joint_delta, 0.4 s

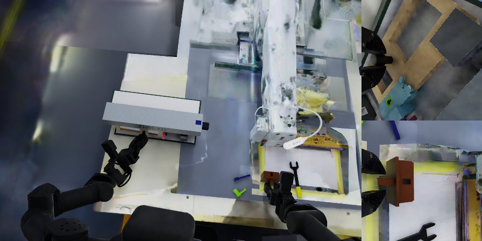R joints 0 -82 51 -104 -88 4 -20, 336 -447 41, 51 -1 -86, -1 -100 0, 26. L joints -30 47 -84 -87 100 -34 6, 500 164 72, 85 -34 -39, -3 -78 63, 20. Camera 62 -41 1441, 37 2 -93, 9 -100 1

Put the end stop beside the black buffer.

R488529498528514517507499 L500500500500500500500480
